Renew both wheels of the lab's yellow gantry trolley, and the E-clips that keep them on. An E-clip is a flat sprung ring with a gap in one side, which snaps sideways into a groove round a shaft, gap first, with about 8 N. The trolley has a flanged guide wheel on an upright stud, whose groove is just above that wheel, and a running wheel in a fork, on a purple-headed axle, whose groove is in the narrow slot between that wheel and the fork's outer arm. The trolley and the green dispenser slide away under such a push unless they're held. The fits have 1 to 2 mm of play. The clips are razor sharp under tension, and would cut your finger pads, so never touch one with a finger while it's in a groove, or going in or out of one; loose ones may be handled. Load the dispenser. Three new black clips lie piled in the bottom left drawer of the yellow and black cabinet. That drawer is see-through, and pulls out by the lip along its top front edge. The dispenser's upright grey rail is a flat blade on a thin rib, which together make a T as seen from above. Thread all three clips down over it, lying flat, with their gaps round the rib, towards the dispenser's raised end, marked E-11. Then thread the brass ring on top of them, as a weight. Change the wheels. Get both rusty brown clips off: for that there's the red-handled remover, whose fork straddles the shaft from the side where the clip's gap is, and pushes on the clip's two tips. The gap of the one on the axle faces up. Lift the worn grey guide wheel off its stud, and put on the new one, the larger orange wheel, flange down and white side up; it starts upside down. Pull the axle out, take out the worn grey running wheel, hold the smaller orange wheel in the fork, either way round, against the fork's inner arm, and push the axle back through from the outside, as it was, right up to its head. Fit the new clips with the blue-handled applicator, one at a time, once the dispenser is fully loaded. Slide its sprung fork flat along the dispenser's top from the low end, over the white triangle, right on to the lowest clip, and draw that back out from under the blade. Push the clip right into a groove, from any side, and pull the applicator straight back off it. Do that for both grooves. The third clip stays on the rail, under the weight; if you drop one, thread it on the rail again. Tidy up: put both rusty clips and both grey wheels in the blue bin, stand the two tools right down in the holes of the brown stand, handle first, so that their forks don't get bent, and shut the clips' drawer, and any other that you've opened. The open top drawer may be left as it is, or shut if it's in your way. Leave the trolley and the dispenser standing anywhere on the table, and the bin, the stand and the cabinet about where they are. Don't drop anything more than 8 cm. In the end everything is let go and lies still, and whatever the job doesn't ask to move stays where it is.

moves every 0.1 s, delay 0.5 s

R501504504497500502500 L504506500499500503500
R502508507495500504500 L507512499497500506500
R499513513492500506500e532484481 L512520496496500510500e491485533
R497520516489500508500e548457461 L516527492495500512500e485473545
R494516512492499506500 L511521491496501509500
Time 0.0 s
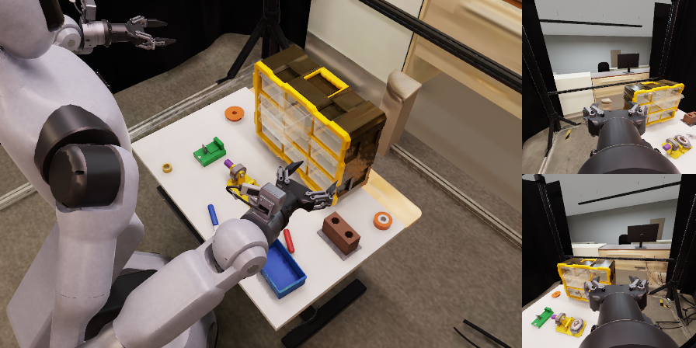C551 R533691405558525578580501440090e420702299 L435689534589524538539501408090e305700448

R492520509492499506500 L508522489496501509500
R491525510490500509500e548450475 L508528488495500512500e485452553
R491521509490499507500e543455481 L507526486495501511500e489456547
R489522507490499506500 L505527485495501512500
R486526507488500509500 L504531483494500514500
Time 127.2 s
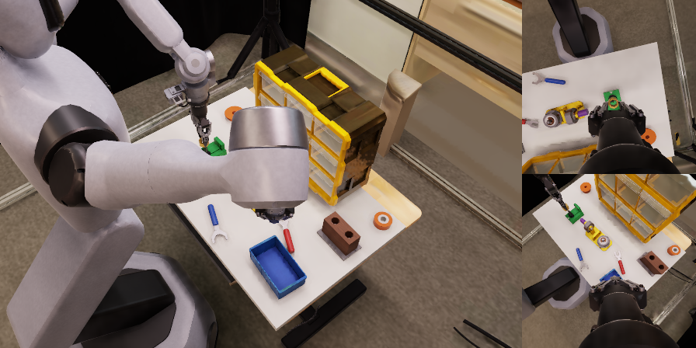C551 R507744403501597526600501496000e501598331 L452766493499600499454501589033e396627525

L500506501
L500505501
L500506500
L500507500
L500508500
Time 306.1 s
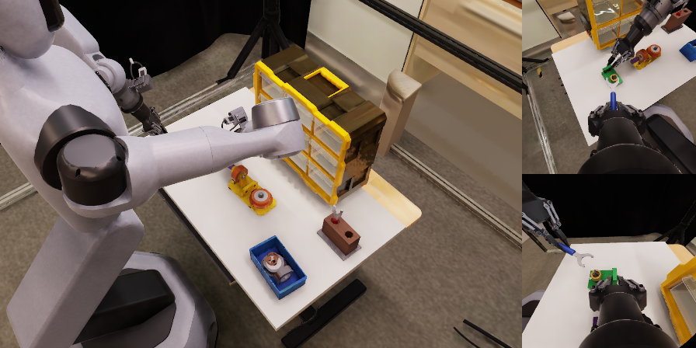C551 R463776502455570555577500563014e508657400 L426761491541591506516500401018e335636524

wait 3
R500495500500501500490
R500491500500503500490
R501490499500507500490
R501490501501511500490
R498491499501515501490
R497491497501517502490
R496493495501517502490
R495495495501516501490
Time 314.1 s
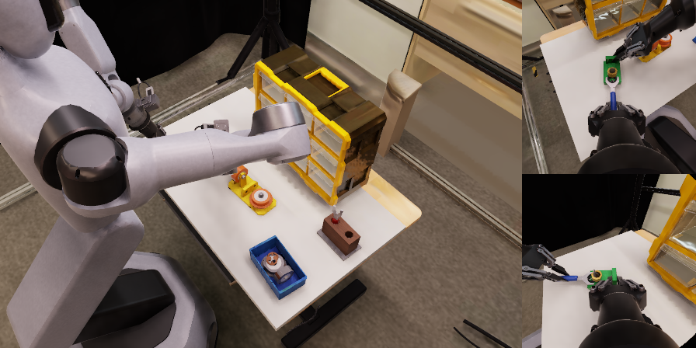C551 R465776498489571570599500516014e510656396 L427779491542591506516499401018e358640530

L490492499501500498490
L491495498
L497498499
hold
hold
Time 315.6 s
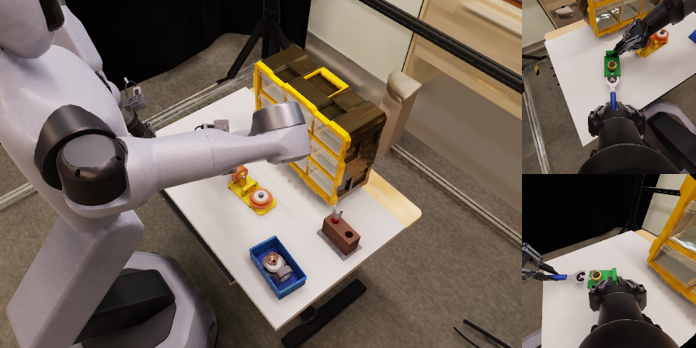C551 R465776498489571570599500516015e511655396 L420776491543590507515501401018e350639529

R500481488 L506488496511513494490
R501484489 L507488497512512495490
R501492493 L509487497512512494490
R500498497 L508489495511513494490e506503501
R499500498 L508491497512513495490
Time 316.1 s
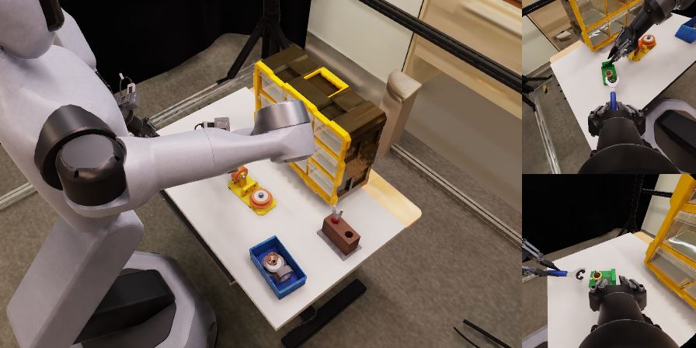C551 R466769494489570570599500515029e512651393 L423768491554583512498516401018e347637528

R500500498 L510490498512512495490
R500500498 L511490497512512494490
L511491498513512494490
L511492498513512495490
L512492497512512495490
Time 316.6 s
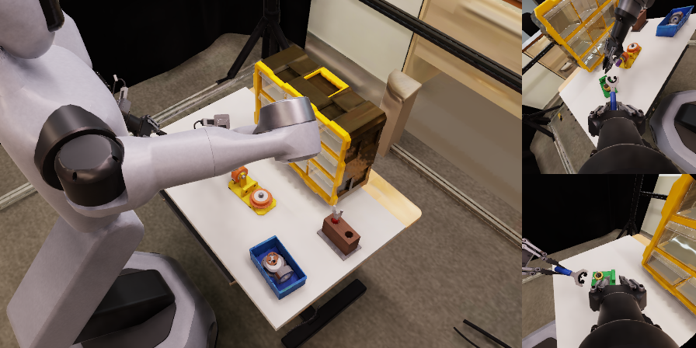C551 R466765492489570570599500515029e514647390 L429761490567573516479539410018e351637529

R508492497500500500491 L512491497512512494490e510504501
R516484496500500500491 L512492498513513494490e510504501
R523478494500500500494e505476485 L511494499512511495490
R523475491 L510494500510509496490
R523476491 L509495499508508496490
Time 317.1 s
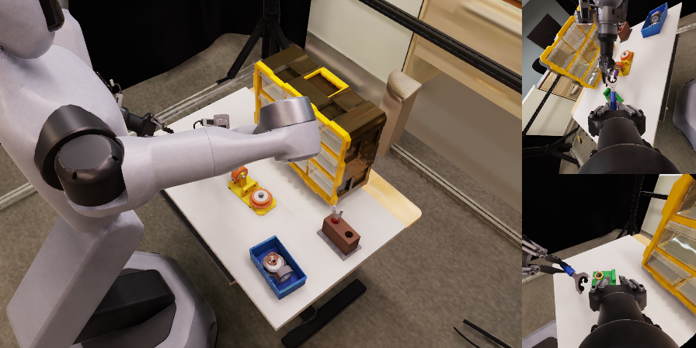C551 R466765492489570570599500516029e514645388 L436755488578561515466561428018e358639530

R521477490504501500500 L510495500508507496490
R521477487508503501500 L510495500509507496490
R522478484509504502500 L509494498509508496490
R513485490505502502500 L506497499505505497490
R513486488503506503500 L507496500506506497490
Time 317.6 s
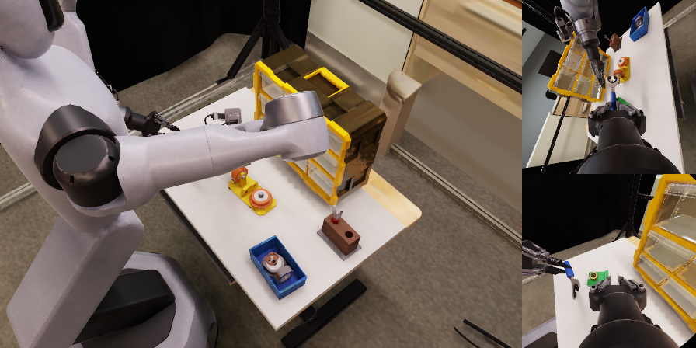C551 R476755488488570570599501516021e517637381 L442750486586550509461577449018e364640531

R517480484504511505500 L511494498510509495490
R515484485503510505500 L510495500509507496490
R510487487499511505500e499498476 L511495499509508496490
R511488486495515506500e499496478 L515491497512511494490e508499500
R508487489493515506500 L517491499513513493490e509498499
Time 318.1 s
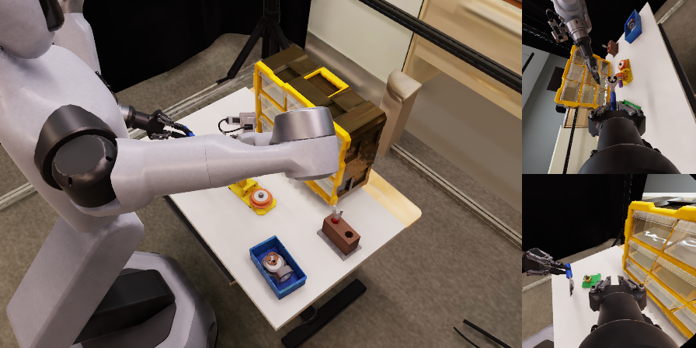C551 R486745482492562578600502509021e518633366 L446747485590544505460585465018e369640531

R505489490492514505500 L517492500513512493490
R504490492491514504500 L517492500514512493490
R503492492490514504500 L516492498514512493490
R501493494490513504500 L517492499514512493490
R501494493489513504500 L517492498513512493490e510495498
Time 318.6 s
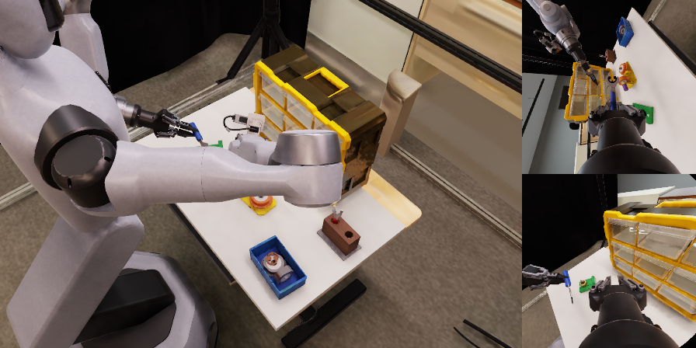C551 R494739474506566575598512482021e518631355 L453743483594534495465593489018e375639531

R502495494489513503500 L517492498513513493490e508495498
R502495495489513502500 L517493500513512493490
R502497495489513503500 L518493500514512493490
R502497496489513503500 L517493498514512493490
R503499495488513502500 L516493498513513493490
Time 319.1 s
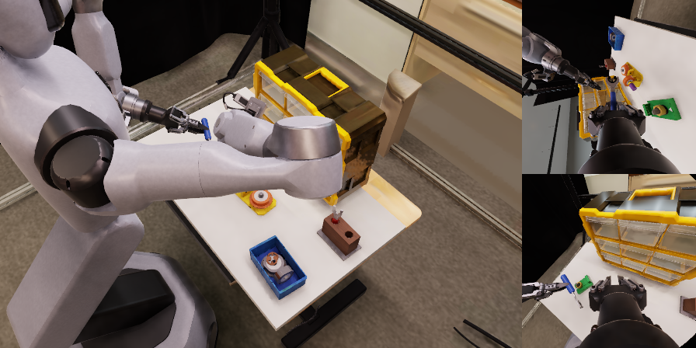C551 R497737467518581556587513453021e518626358 L461739481595526481478596519018e383637529

R502499495488512502500 L516494498513513493490e510493497
R497509489494507501500e503520504 L514495500512511494490e505495498
R492518484e507530489 L513495501510508495490
R483529475 L512496499509508495490
R481529483 L511497498509508495490
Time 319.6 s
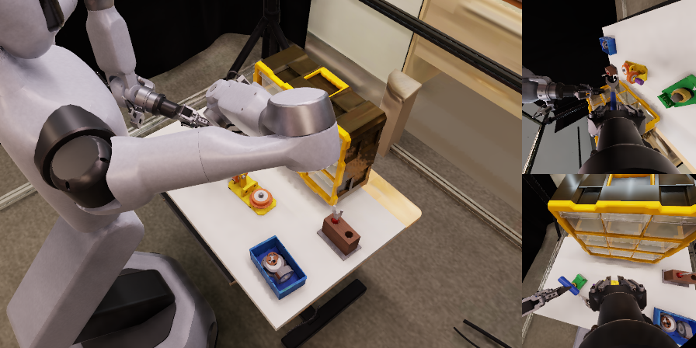C551 R497737462524592530572504431021e517625367 L469736480591521465497590544018e390633528

R481531488 L510497499509508496490e502497499
R479533491e501528509 L510497499509509496490e499497500
R487521494e501522504 L509496502505505497490
R486522497 L510497500506506496490
R486526502 L511498497510510495490
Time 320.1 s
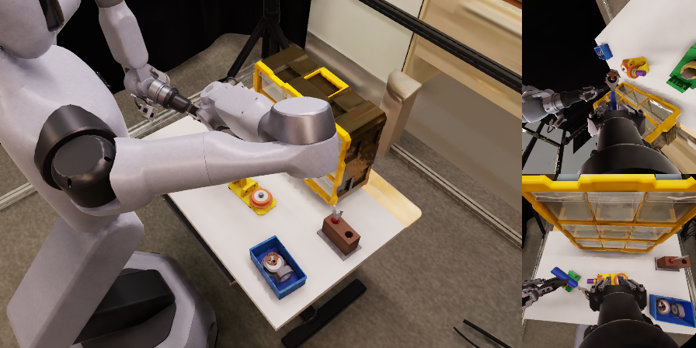C551 R494746455526594524567501426021e518633369 L475734478586520453513579559018e395631526

R487523499 L510498499508508496490e499499500
R495518500 L510498499509508496490e495499502
R501518504 L512498499511510494490
R500514500e498498512 L515497497513513493490
R501505500e498491510 L514499498513513494490
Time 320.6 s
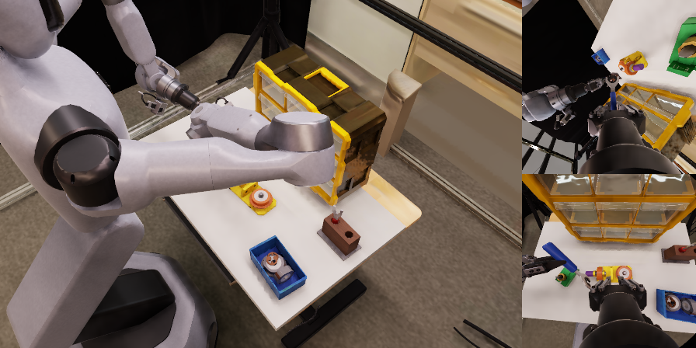C551 R486759453525594524568501426021e518642373 L479733477580522444528569567018e398629525

R503499501 L511502498513513495490e504499498
L510503498513514495490e499501501
L512502501512512494490
L509506498512512494490
L504508498511511495490e504502498
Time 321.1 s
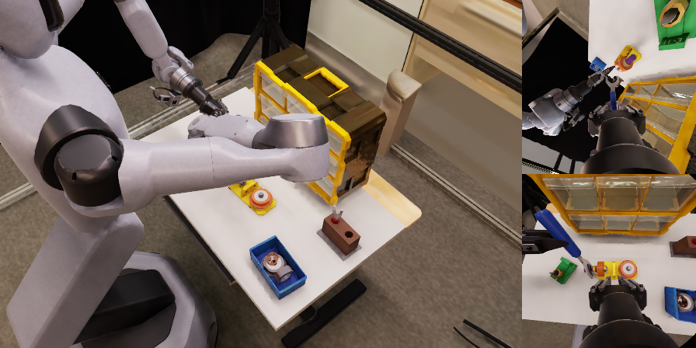C551 R485766453525594524568501427021e517645378 L484733475570528434547552571018e402627523

Re499494505 L502509500510509497490e497504502
Re499494506 L503507500505504498490
L502506498
L499508497e488514508
L499508498e483516510
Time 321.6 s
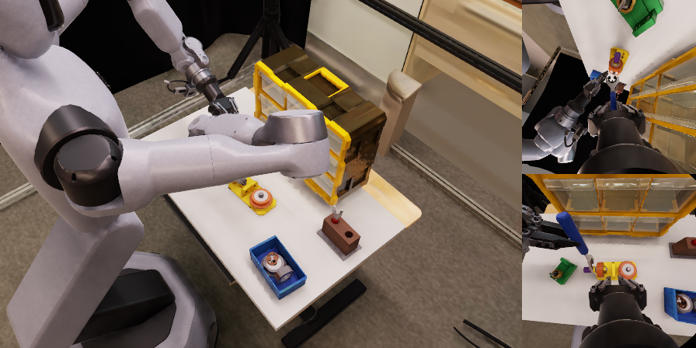C551 R485766453525594524568501426021e517644379 L486736473555539426568531567018e406626521

L501506499
L501504498
L501502499e492508504
Le492506504
L502499501
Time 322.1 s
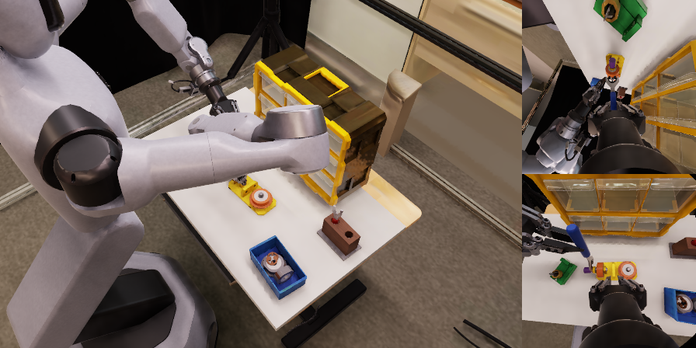C551 R485765453525594524568501426021e517643380 L486740473553542426571526565018e403629523

hold
hold
hold
R501506502
R502513503
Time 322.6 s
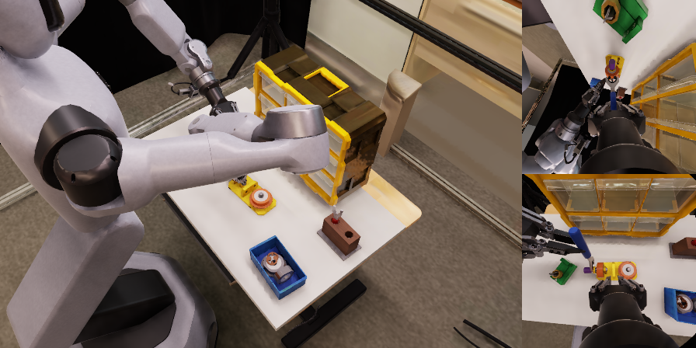C551 R485765453525594524568501426021e517643380 L486741473553542426571526565018e399632525

R502518502
R502518501
R501511500
R501510500e498499509
R501511501e497499511
R504510501
R503506500
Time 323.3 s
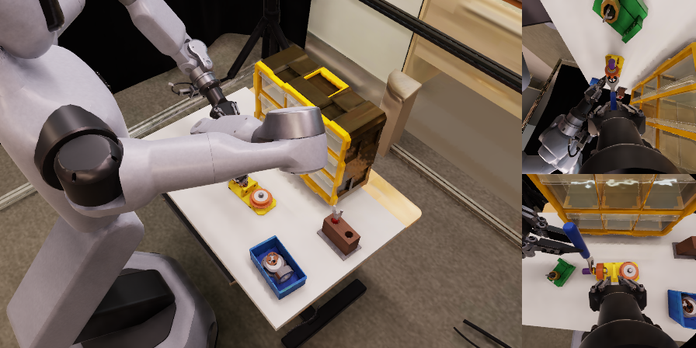C551 R486771454525594524568501426021e516645382 L486741473553541426571526565018e399633525

R500506500
R499508500
R500509500
R500509500
R500506500e498499507
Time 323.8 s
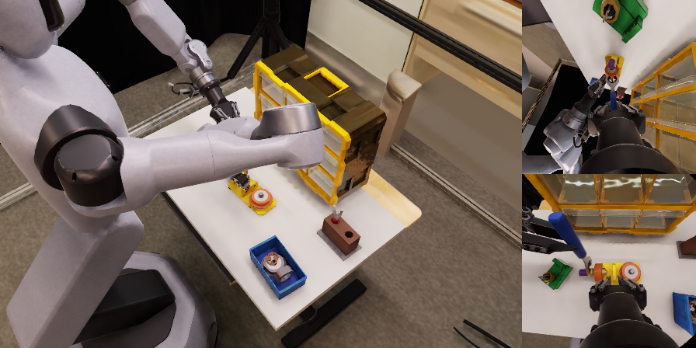C551 R487775455525594524568501426021e515646385 L486741473553541426571526565018e399633525

R499504499499499500478e498498506
R501501500499499500478
R501500500499500500488
R500500500500500500490
R500500500500500500490
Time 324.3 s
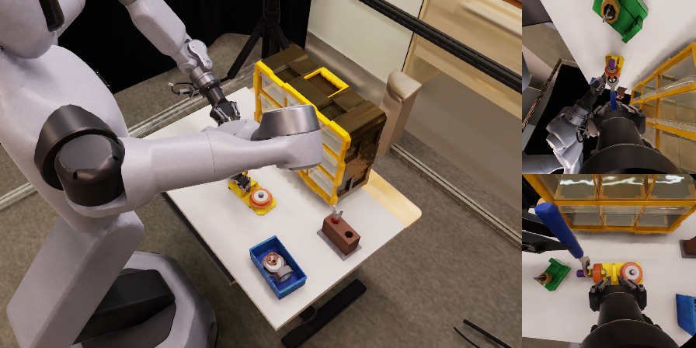C551 R487779455525594524568501426021e515648386 L486741473553541426571526565018e399633525

R500500500500500500490
hold
hold
hold
hold
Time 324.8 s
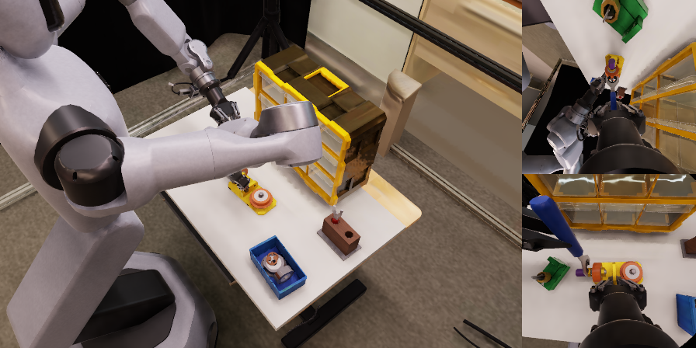C551 R488779455525594523568500427010e515647388 L486741473553541426571526565018e399633525

L500504499
L500508498
L499509497e491515504
L500507498e487516506
L502504500
L502504499
L500506499499500500490
L500506499e492514503
L500503499e491510503
L502499501
